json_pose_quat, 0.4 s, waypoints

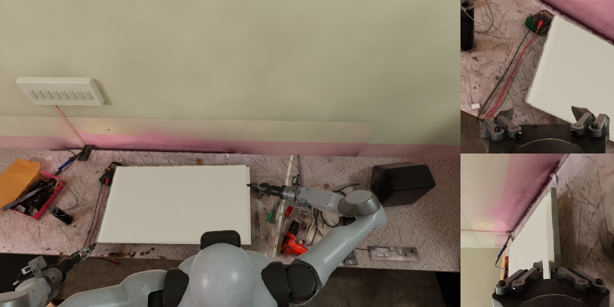R 519 -128 80, 41 86 -29, -3 -31 -95, 9. L 243 589 152, 69 -16 -71, 19 -90 39, 89. Camera -129 -27 1360, 55 -1 -83, -6 -100 -3
{"right": {"position": [0.519, -0.128, 0.080], "rotation": [0.573, -0.792, 0.136, -0.162], "gripper": 0.009}, "left": {"position": [0.243, 0.589, 0.152], "rotation": [0.152, 0.908, 0.165, 0.352], "gripper": 0.089}}

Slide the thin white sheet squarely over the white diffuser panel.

{"right": {"position": [0.530, -0.125, 0.081], "rotation": [0.576, -0.792, 0.125, -0.156], "gripper": 0.000}, "left": {"gripper": 0.090}}
